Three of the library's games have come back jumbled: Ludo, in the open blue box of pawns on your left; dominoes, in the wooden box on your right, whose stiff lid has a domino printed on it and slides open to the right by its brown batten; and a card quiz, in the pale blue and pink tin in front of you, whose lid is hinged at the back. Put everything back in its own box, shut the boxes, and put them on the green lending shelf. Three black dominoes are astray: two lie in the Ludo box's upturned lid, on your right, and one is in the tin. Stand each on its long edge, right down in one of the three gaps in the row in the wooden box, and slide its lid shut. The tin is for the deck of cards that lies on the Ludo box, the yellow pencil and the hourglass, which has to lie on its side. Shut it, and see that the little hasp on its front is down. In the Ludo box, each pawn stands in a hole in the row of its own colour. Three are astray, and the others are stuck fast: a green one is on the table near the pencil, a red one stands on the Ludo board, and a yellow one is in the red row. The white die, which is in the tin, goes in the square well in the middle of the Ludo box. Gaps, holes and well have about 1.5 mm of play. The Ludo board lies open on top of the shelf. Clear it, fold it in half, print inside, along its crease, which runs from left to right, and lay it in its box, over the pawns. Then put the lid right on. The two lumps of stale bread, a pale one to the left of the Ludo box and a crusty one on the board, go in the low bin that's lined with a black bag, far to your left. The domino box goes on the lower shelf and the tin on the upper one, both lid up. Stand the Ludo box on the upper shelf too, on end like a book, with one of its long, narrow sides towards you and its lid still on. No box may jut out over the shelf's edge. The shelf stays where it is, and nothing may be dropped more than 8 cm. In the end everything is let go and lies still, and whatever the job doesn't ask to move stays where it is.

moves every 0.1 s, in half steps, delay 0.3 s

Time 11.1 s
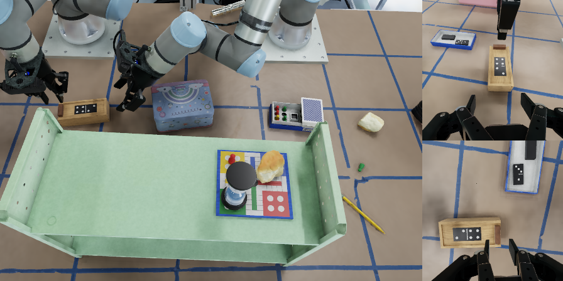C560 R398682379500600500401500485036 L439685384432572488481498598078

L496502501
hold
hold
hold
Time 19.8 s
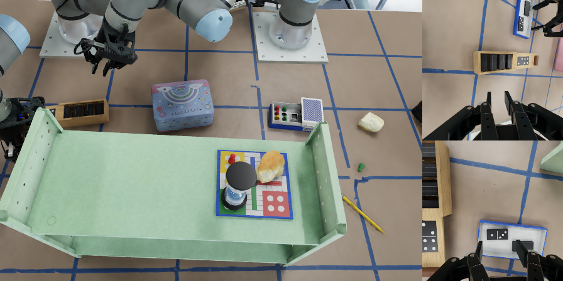C560 R390690344500600500517500401058 L429671396451587491415450485027

R497540500
R497556500
R498568501
R498564501
R498560501
R498546501
R498534501
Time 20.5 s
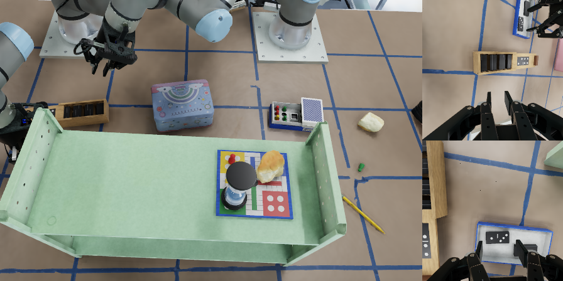C560 R390695343500600500517500401058 L429671396451587491415450485027

R498522501
R500514503
R500508503500500500460
R500504503500500500460
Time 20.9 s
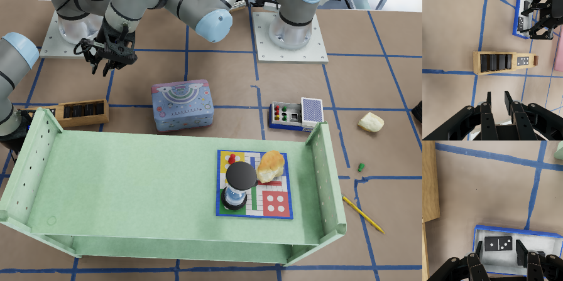C560 R390701343500600500517500401058 L429671396451587491415450485027

R498502501500500500460
hold
R498500501500500500460
R499494506500500500460
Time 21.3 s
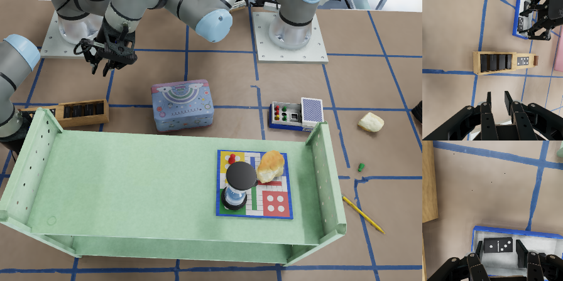C560 R390702344500600500517500401053 L429671396451587491415450485027

R501494504500500500460
R501494504
R500496503
R500496503
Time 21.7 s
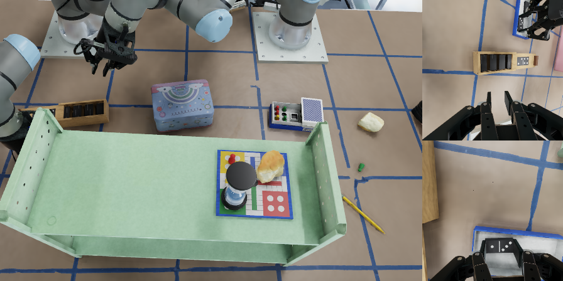C560 R390702344500600500517500401047 L429671396451587491415450485027

hold
hold
hold
hold
hold
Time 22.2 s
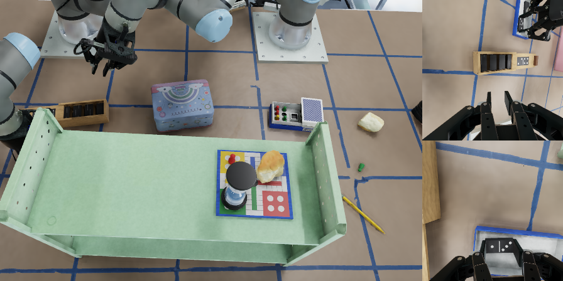C560 R390702344500600500517500401047 L429671396451587491415450485027

hold
R502472499
R502442499
R528428541505500475490
R555420584509500451490
R584426630514500425490
R605434665516500405490
R620440683518500392490
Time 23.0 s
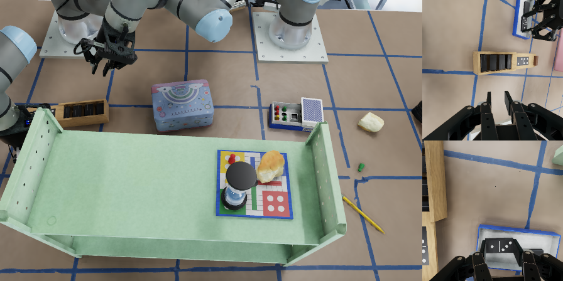C560 R391697346503600501517500401047 L429671396451587491415450485027

R626442691519500387490
R627450688517502388490
R623454684516502389490
R606466656514502406490
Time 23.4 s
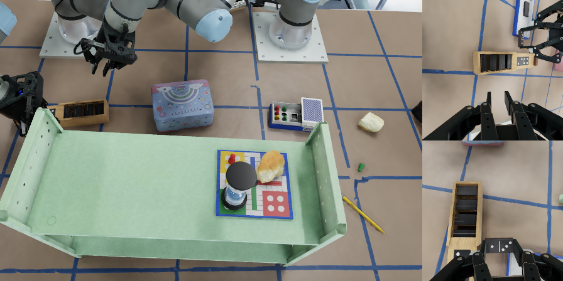C560 R402689365538592508518502402047 L429671396451587491415450485027

R589474629513502420490
R560482587507502445490
R538490554505502465490
R521494529502502480490
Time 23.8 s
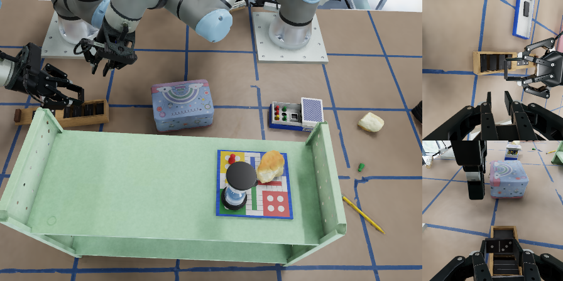C560 R416684387574566515519501402047 L429671396451587491415450485027

R511498514502502490490
R505498506
hold
hold
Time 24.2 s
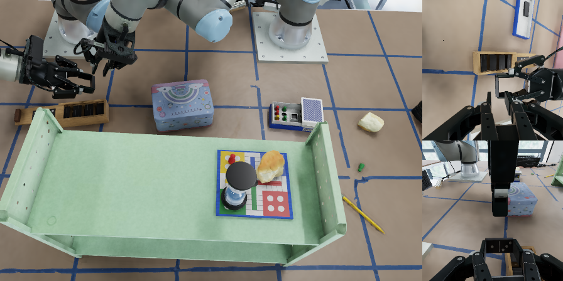C560 R422682395585551516518500402047 L429671396451587491415450485027

hold
hold
hold
L488520502
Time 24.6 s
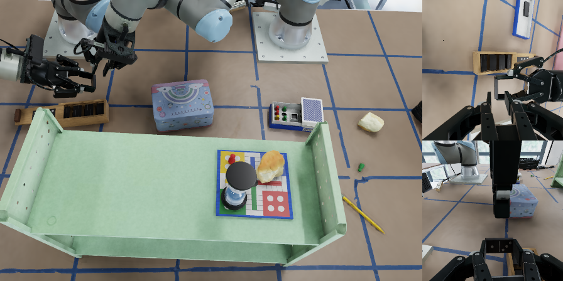C560 R423682396586549516518500402047 L429671396451587491415450485027

L477542500502500499500
L470556498504498499500
L465566498
L472556497
L477542498
L486528499
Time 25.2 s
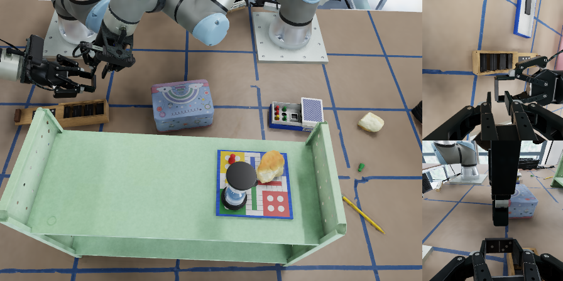C560 R423682396586549516518501402047 L427675396451587492415450484027

L492516499
L494510499500500500474
L497506500500500500474
L499504498500500500474
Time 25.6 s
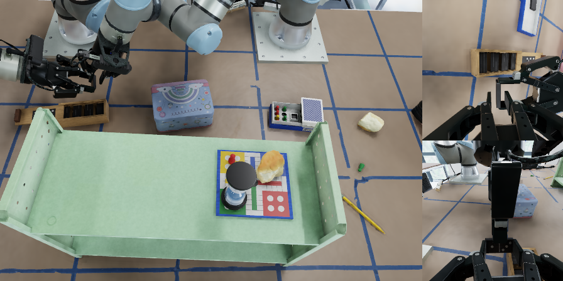C560 R423682396585550516518501402047 L424680396451587492415451483027

hold
L500502500500500500483
L503502500502500499494
L503502500502500499494
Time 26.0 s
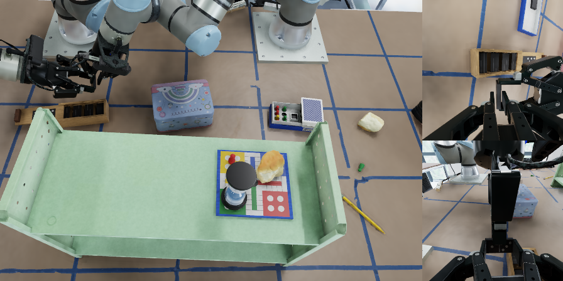C560 R423682396585549516518501402047 L423681396451587492415450483012

L503502500502500499494
hold
hold
hold
hold
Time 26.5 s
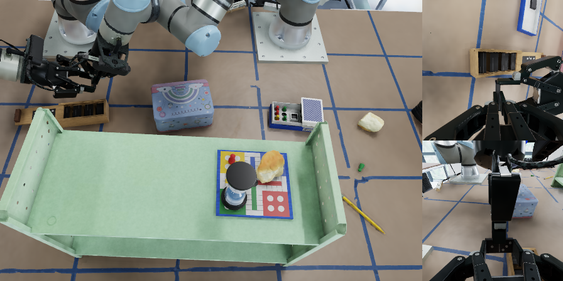C560 R423682396585550516518501402047 L423681396451587493415450483007

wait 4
R500500500500500500517
R500500500500500500517
R500500500500500500517
R500500500500500500517
R500500500500500500514
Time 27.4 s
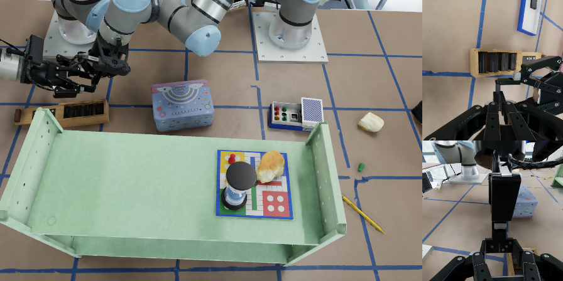C560 R423682396585550516518501402047 L423681396451587493415451483007

hold
hold
hold
hold
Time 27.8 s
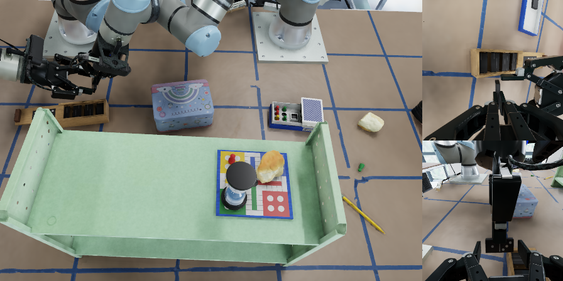C560 R423682396585550516518500402064 L424681396451587493415451483007

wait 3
R485492497
R469482494
R446470490
R427458487
R427458487
R432460489
R451470491
R468480495
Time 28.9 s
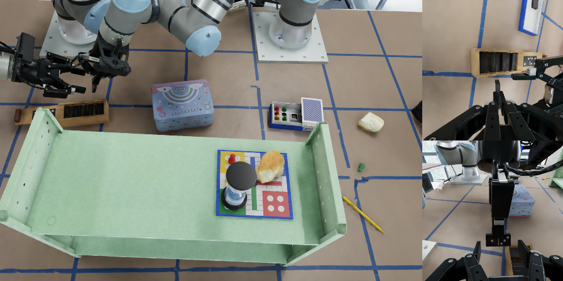C560 R417679395585550516518501402064 L424681396451587493415451483007

R482490497
R492496499
R496498498
hold
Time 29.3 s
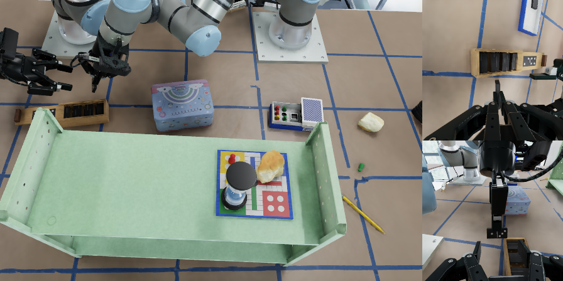C560 R411675394585550516518500402064 L424681396451587493415451483007

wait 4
R492506478498500510494 L501508482507500502493
R483512454496500521494 L499518464514500504493
R469522414493502539494 L500528443522500505493
R457530380490502554490 L501540428528502506493
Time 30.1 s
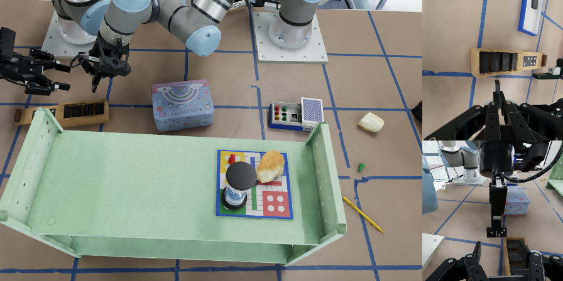C560 R410675393585550516518500402064 L424681396451587493415451483007

R445536349489504568500 L502540426528502506493
R437538327486504578500 L502538429528502506493
R433540312485504584500 L501536448521500504493
R430540305485504587500 L501534466515500503493
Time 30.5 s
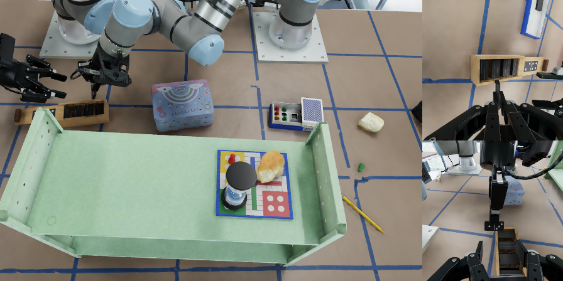C560 R406677385578561514518501402058 L424683390450586500416451480007

R430540302485504587500 L501530479508500501493
R430540299484506588500 L501526489
R433538310484506582500 L501518492
R438534319483504578500 L501514492
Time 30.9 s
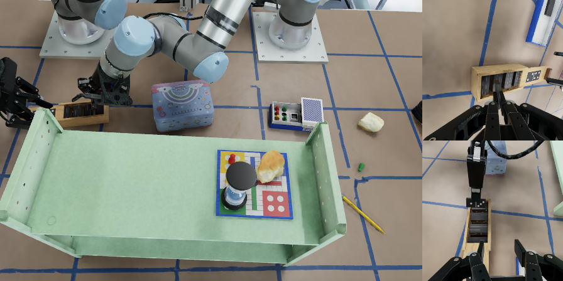C560 R398683364553584510516502401054 L424687384448585508416451475007

R448528347486504565500 L502508493
R457524370488504556500 L501506494
R471516410492502538500 L502508499489500499493
R483510444495502525500 L500512503476500496493
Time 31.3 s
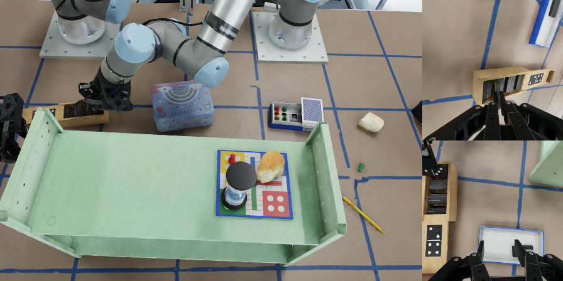C560 R390688341520598504514501401054 L424689382448585509416451475007

R490504469497500513500 L501516504467500494493
R496502485498500507500 L501520507458500493493
R499500493 L499518506467500494493
L500516503476500496493
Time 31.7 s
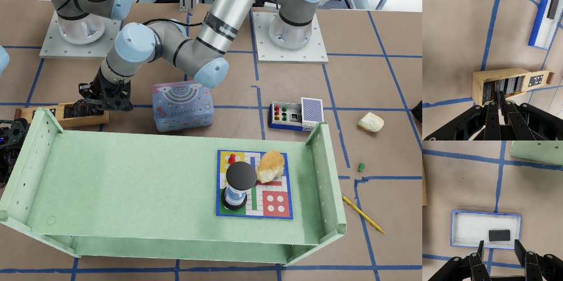C560 R385690329502600501513500401054 L424690382448585506416451477007

L500512503486500499493
L500510503493500498493
L503510503
L505508503
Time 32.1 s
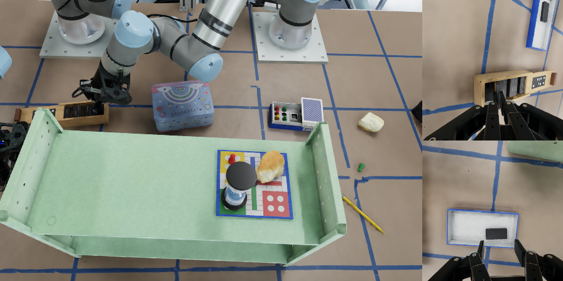C560 R385690328500600500513500401054 L424692382450587493415450484007

L507506502
L508506504
L507504502
L504502502
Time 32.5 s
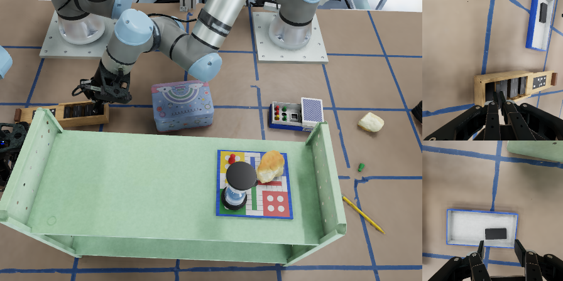C560 R385690328500600500513500401054 L424692382451587491415450485007

L500500500505500481493
L496500498507500461493
L493500498510500443493
L492500499513500430493
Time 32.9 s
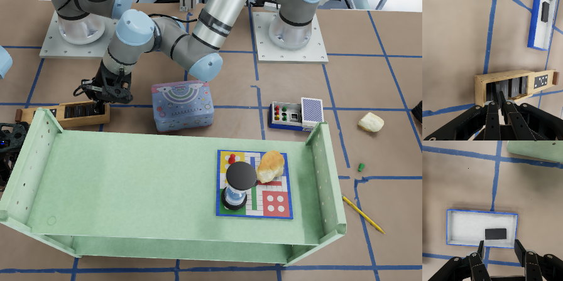C560 R385690327500600500513500401054 L424693383451587491414450485007

L490500500514500425493
L491500502515500421493
L494504502512500439493
L497508503507500458493
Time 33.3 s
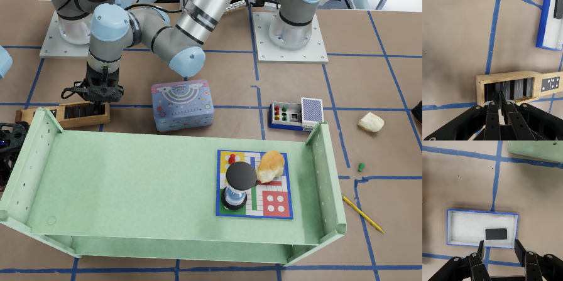C560 R385690328500600500513500401054 L424693382470595495406469483007

L498514501504500476493
L500518500503500487493
L500516500501500494494
L500512500
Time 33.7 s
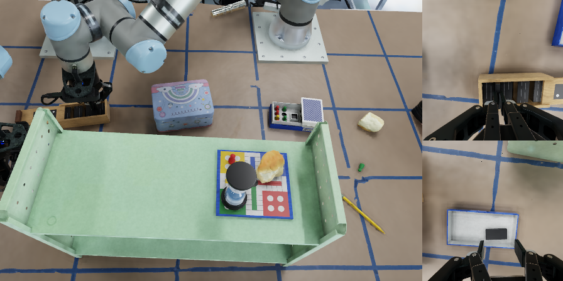C560 R385690328500600500513500401054 L423694382496600500402496482007

L498508501500500497514
L498506501500500500509
L498504501500500500509
L498502501500500500508
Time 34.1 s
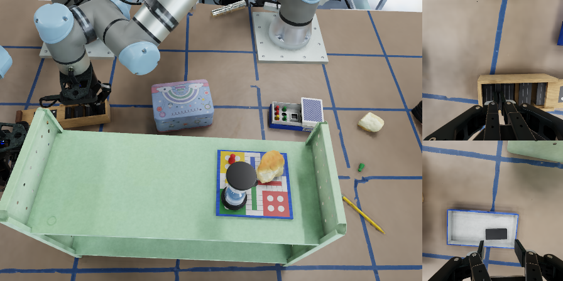C560 R385690328500600500513500401054 L423695382500600500402500482007

hold
hold
hold
hold
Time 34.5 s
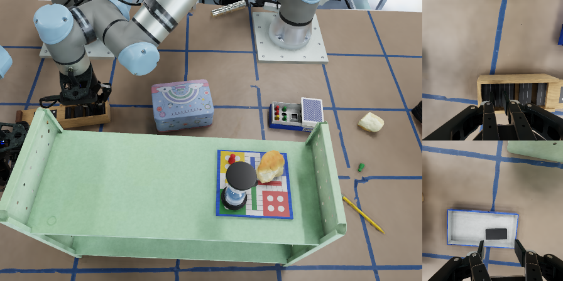C560 R385690328500600500513500401054 L423696382500600500402500482017

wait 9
R498520501
R498540504
R498556504500498500500
R499568506
R498566504
R498560504
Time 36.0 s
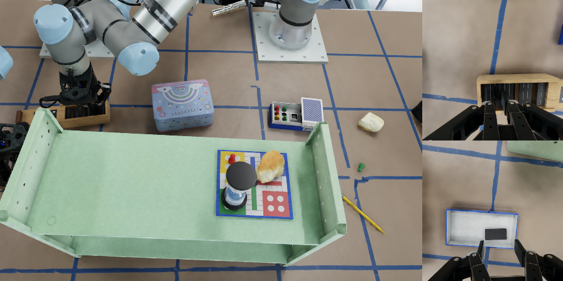C560 R385691328500600499513499401054 L423696382500600500402500482016

R500546503
R500536503
R500524503
R500516503
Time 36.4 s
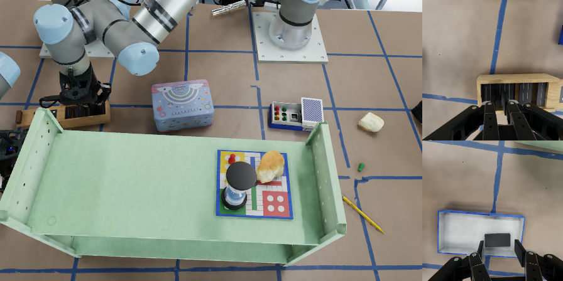C560 R385699328500600499514499401054 L423696383500600500402500482016

R500510503502500499460
R500506503502500499460
R500504503502500499460
hold
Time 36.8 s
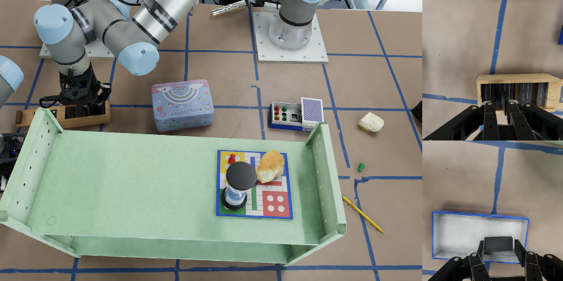C560 R385702328500600499514499401054 L423696383500600500402500482016

R501498502500500500460
R501494504500500500460
R501494504500500500460
R501494504
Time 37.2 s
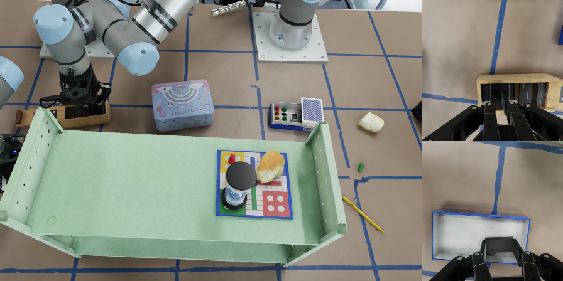C560 R385702328500600500514500401047 L423696383500600500402500482016

R501494502
R501494502
R500494500
R500496500
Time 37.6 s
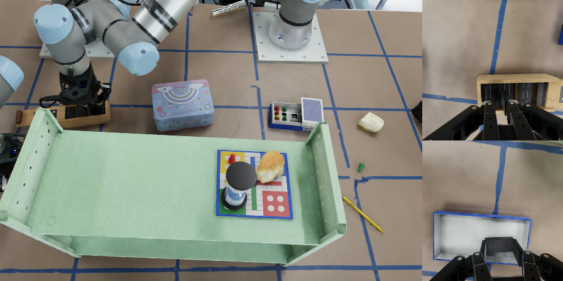C560 R385702329500600500514500401047 L423696383500600500402500482016

hold
hold
hold
hold
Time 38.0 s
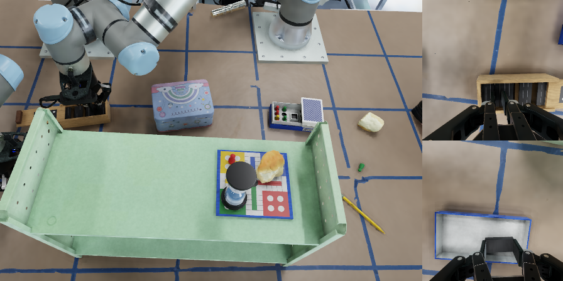C560 R385702329500600500514500401047 L423696383500600500402500482016

R500472500 L500478500
R500444500 L500456500
R520432543505498481490 L498424520496500524511
R540430584507498461490 L494398541491500546511
R559440633511498440490 L493388562489500568511
R576452670512498423490 L492384576484500582511
R585460691513498415490 L492398573485500579505
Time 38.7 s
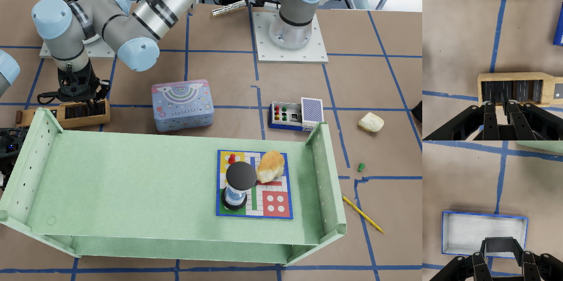C560 R386697330502600500514500401047 L422691383497600500402497482016

R592462703514498409490 L494412566485500571500
R595464706513498405490 L498440548490500552500
R596462708514498403490 L501462533495500532500
R593464700514500406490 L502480519497500518500
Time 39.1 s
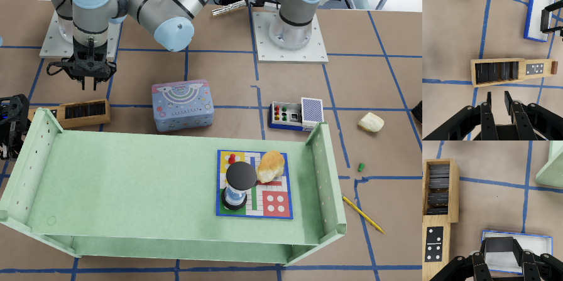C560 R394691349531595506516501401047 L421678390467594494407467483026

R591464692512500410490 L502490509499500508500
R577468662511500424490 L501496504
R564472633508500437490
R545478590505500455490
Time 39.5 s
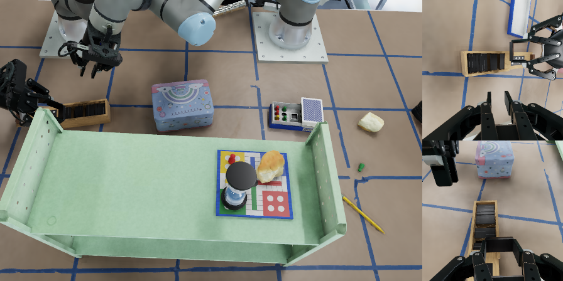C560 R405687375565575513518502402047 L421672395452587491414451484026

R527486555503500472490
R514492530500500484490
R507496515501500492490
R503500507
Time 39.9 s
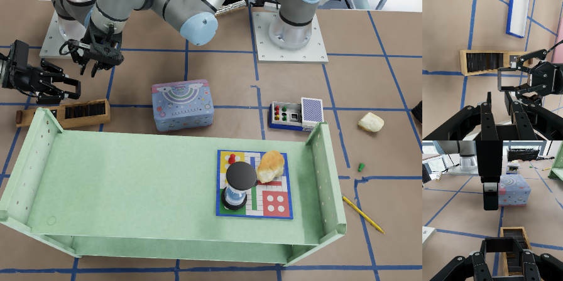C560 R413683392583554515518500402047 L421671395451587491415450484026

hold
hold
hold
hold
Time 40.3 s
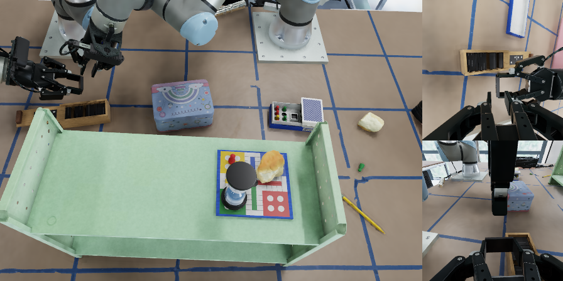C560 R414683394585550516518500402047 L421672396451587491415450484026

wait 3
L492516499
L483528498
L475542497
L469550497501498502500
L469548497
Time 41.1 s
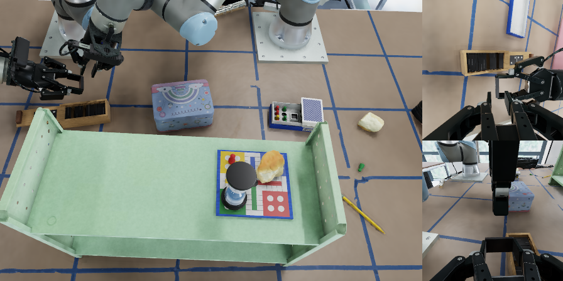C560 R414683394585550516518500402047 L421672395451587491415450484026

L472546497
L477536498
L483526498
L489516499
